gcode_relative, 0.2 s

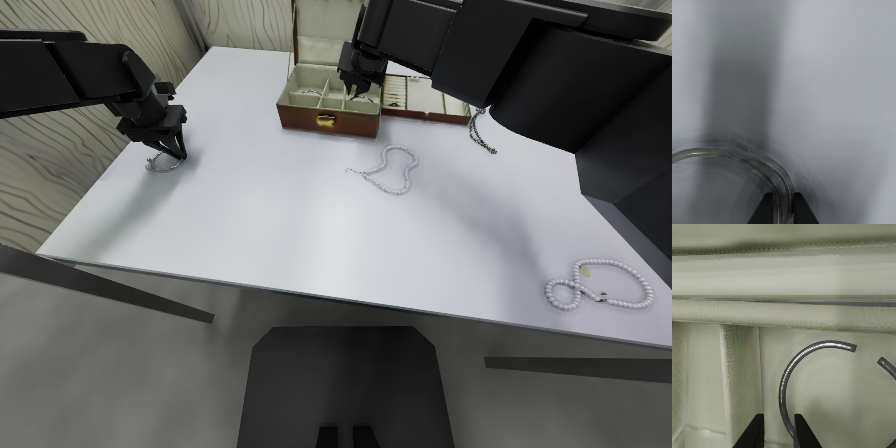R 787 -20 41, 41 18 -89, -14 -96 -26, 13. L 600 365 13, 1 0 -100, 8 -100 0, 9. Base. Camera 218 25 361, 50 0 -86, 0 -100 0

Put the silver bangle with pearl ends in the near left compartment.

T1 G91 G1 X-4.4 Y1.0 Z22.6 A-0.5 B0.5 C-0.1 S19.0
T2 G91 G1 X-0.4 Y-0.1 Z0.0 A-0.1 B0.1 C0.0 S0.0
